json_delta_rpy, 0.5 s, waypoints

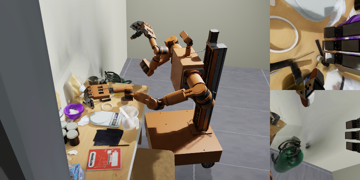R 379 -403 416, 77 -3 -64, 33 87 36, 114, tips -129 -30 147, -227 -163 111, -203 -195 109, -175 -220 96. L 750 34 80, 3 -41 -91, 59 75 -32, 32, tips -134 63 125, -129 101 125, -104 127 125, -79 150 112. Camera 580 1623 1223, -9 -82 -56, -99 10 0

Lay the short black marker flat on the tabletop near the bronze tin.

{"right": {"position": {"x": 0.0, "y": 0.0, "z": -0.1}, "thumb": {"thumb_x": 0.0, "thumb_y": 0.1, "thumb_z": 0.0}, "index": {"index_x": 0.3, "index_y": 0.2, "index_z": 0.3}, "middle": {"middle_x": 0.4, "middle_y": 0.2, "middle_z": 0.3}, "ring": {"ring_x": 0.5, "ring_y": 0.4, "ring_z": 0.5}}, "left": {"position": {"x": 21.0, "y": 43.2, "z": -49.6}, "rotation": {"roll": 27.5, "pitch": 5.8, "yaw": -4.5}, "grip": 0.26, "thumb": {"thumb_x": 0.0, "thumb_y": 0.2, "thumb_z": -0.1}, "index": {"index_x": 0.6, "index_y": -0.6, "index_z": -0.1}, "middle": {"middle_x": 0.8, "middle_y": -0.8, "middle_z": -0.1}, "ring": {"ring_x": -0.2, "ring_y": 0.2, "ring_z": 0.0}}}
